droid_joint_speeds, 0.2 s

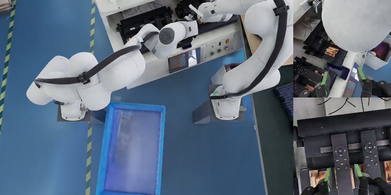R joints 8 12 6 -142 9 174 -14, 549 -340 96, 33 12 -94, 35 -94 1, 51. L joints 57 -44 -120 -108 -37 170 -9, 335 -227 247, 56 -47 -68, -64 -77 -1, 62. Camera -307 12 1258, 23 1 -97, 0 -100 -1

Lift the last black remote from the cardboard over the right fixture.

[-0.02, -0.39, 0.01, -0.19, 0.02, -0.22, -0.01, 0.41, 0.00, 0.00, 0.00, 0.00, 0.00, 0.00, 0.00, 0.29]
